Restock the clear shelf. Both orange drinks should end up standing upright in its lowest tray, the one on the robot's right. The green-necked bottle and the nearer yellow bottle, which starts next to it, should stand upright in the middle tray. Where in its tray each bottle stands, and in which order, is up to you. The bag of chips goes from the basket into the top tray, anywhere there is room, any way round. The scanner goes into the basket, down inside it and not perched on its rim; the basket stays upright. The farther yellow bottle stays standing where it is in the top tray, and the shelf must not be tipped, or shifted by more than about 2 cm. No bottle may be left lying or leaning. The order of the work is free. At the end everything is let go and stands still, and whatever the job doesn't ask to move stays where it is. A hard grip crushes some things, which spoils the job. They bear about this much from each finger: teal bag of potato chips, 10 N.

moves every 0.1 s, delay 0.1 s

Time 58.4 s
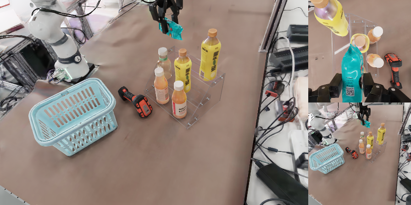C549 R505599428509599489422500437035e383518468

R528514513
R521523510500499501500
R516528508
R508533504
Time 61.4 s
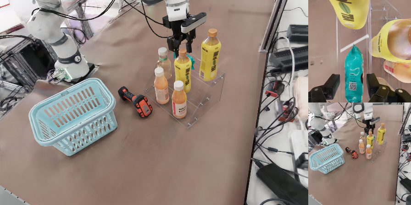C549 R513630432510599490423501436050e395523467

R477463491501498502507
R471480486502498502506
R469493487502498502500
R468500487502498502500
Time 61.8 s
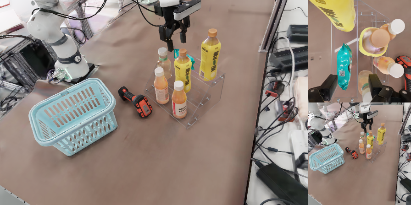C549 R503622427507599492425500434057e387519467

R468498487
R468496486502498501500
R467497487502497501500
R468498486502498501500
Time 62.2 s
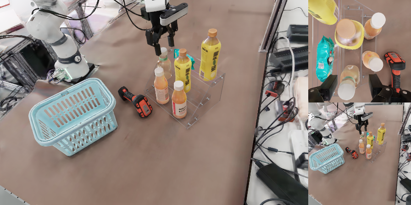C549 R488621420505600494427500432057e377516466

R468497487502498501500
R467497488502498501500
R468497487502498501500
R468497487502498502500
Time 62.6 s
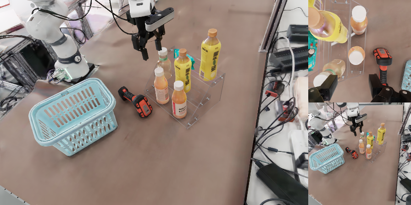C549 R477620414504600496429500430057e370514466

R468497487501498502500
R468498486501498502500
R467499487501498501500
R467504486502498501500
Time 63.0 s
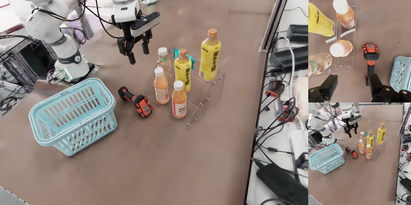C549 R462619408502600499431500428057e362514467

R469508487502497501500
R474518489501498501500
R479524491501499501500
R487531495
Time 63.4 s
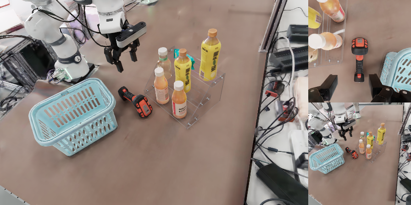C549 R451627403500600501432500426057e360513466

R492534496
R499535498
R500535500
R501520500
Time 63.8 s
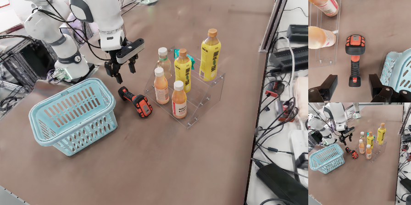C549 R450640402500600501432500426057e364514464

R501517500
R501516500
R500522500
R501516500
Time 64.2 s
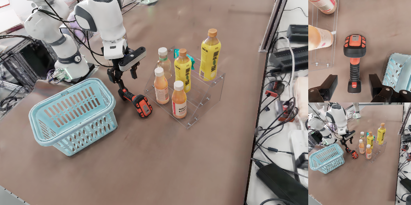C549 R450647402500600501432500426057e368514463

R501509501
R500508501
R500511501
R501510500
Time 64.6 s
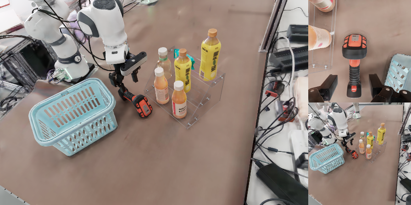C549 R450651402500600501432500426057e371515462

R501507500
R500507500
R500508500
R501507501
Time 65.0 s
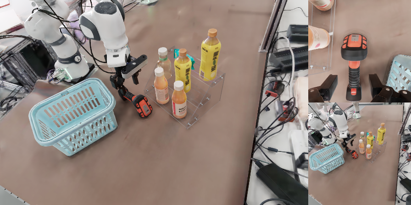C549 R450654402500600501432500426057e373516461

R501503501
hold
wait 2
R500513500
R501526500
